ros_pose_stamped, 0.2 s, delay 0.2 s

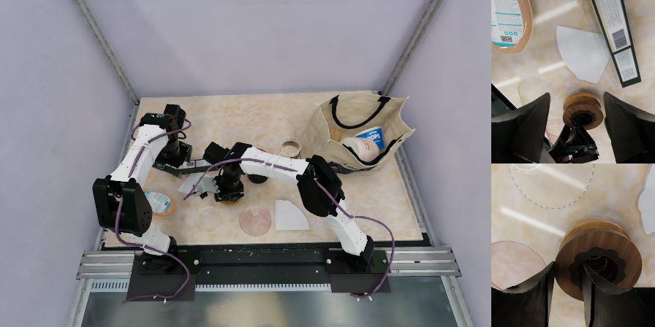R 215 104 59, -19 33 -93, 92 39 -5, 31. L 287 269 146, 9 21 -97, 95 -32 1, 64. Camera -172 16 942, 51 4 -86, 0 -100 -4
right_pose: {position: {x: 0.2145, y: 0.1042, z: 0.0590}, orientation: {x: -0.548, y: -0.814, z: -0.084, w: 0.174}}
right_gripper: {position: 0.0314}
left_pose: {position: {x: 0.2872, y: 0.2692, z: 0.1463}, orientation: {x: -0.807, y: -0.580, z: -0.098, w: 0.062}}
left_gripper: {position: 0.0637}

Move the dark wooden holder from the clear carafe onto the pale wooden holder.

right_pose: {position: {x: 0.2149, y: 0.1070, z: 0.0549}, orientation: {x: -0.548, y: -0.813, z: -0.087, w: 0.177}}
right_gripper: {position: 0.0000}
left_pose: {position: {x: 0.2873, y: 0.2690, z: 0.1462}, orientation: {x: -0.807, y: -0.580, z: -0.098, w: 0.062}}
left_gripper: {position: 0.0643}
